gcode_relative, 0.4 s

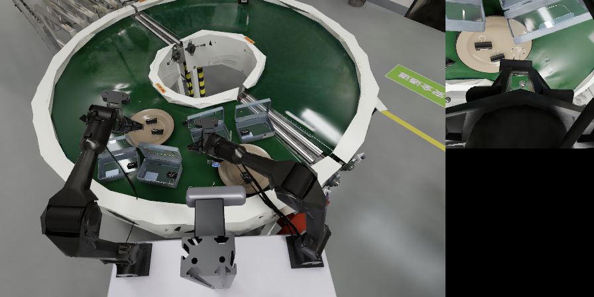R 372 20 114, 55 11 -83, -8 99 8, 20. L 400 323 228, 53 21 -82, 0 97 25, 21. Camera -128 -18 877, 54 -2 -84, -6 -100 -2

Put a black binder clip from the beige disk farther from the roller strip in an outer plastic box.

T1 G91 G1 X17.3 Y-4.2 Z2.1 A-0.4 B-2.5 C4.3 S0.0
T2 G91 G1 X-44.0 Y6.9 Z-6.1 A-2.0 B-2.6 C5.4 S0.0
